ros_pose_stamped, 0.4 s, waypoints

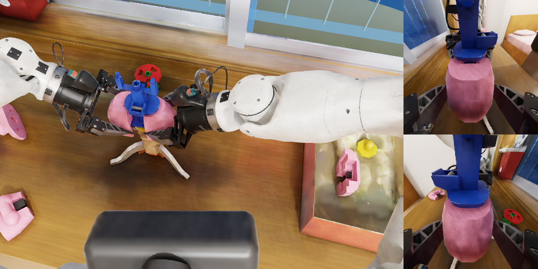R 423 86 155, 19 84 -50, 98 -21 2, 72. L 435 144 154, -16 -85 -49, -98 20 -3, 72. Camera 0 -25 854, 49 2 -87, 2 -100 -1
right_pose: {position: {x: 0.4230, y: 0.0861, z: 0.1554}, orientation: {x: -0.671, y: -0.550, z: -0.392, w: 0.307}}
right_gripper: {position: 0.0718}
left_pose: {position: {x: 0.4347, y: 0.1441, z: 0.1541}, orientation: {x: 0.543, y: -0.673, z: 0.327, w: 0.382}}
left_gripper: {position: 0.0718}

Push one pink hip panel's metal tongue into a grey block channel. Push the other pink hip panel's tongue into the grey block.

right_pose: {position: {x: 0.4231, y: 0.0860, z: 0.1556}, orientation: {x: -0.671, y: -0.550, z: -0.392, w: 0.308}}
right_gripper: {position: 0.0312}
left_pose: {position: {x: 0.4333, y: 0.1406, z: 0.1534}, orientation: {x: 0.543, y: -0.673, z: 0.327, w: 0.382}}
left_gripper: {position: 0.0308}
